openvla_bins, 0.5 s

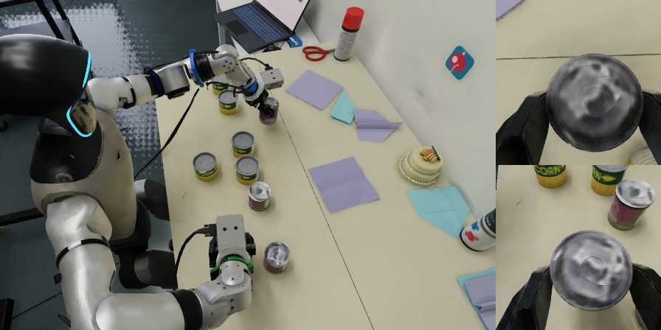R -35 155 646, -8 -28 96, 99 -9 6, 57. L 62 -170 882, 53 34 78, 25 81 -52, 57. Camera 724, 0 -55 -83

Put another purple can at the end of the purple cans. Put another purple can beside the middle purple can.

146 133 98 128 157 170 53 147 168 92 127 147 154 51
